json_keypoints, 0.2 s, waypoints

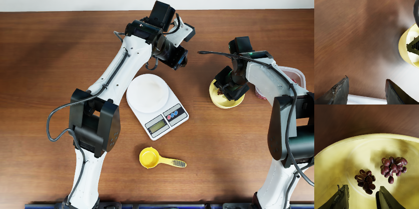R 399 -175 34, 8 17 -98, -73 -66 -17, 26. L 464 -27 139, 18 -49 -85, -66 -70 26, 42. Camera 29 35 908, 34 1 -94, 0 -100 -1
{"right": {"points": [389.3, -195.8, 151.9, 415.9, -160.2, 38.0, 382.3, -190.5, 30.0]}, "left": {"points": [442.1, 31.8, 241.7, 443.3, -48.6, 147.5, 484.0, -5.5, 131.3]}}

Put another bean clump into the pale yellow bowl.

{"right": {"points": [396.7, -201.0, 211.8, 430.5, -164.6, 100.1, 397.1, -195.4, 89.7]}, "left": {"points": [442.6, 31.5, 242.7, 442.7, -48.9, 148.3, 483.9, -5.4, 131.8]}}
